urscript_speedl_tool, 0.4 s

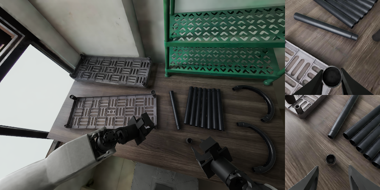R 117 529 5, -38 71 59, 84 0 54, 45. L -68 529 92, 64 69 34, 47 0 -88, 27. Camera 623, -18 89 41, 98 20 0

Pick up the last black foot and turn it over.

speedl(in_tool([0.000, 0.000, 0.000, 0.00, 0.00, 0.00]), a=5) # right
rq_move(125) # right
speedl(in_tool([-0.012, 0.000, 0.021, 0.00, 0.00, 0.00]), a=5) # left
rq_move(255) # left
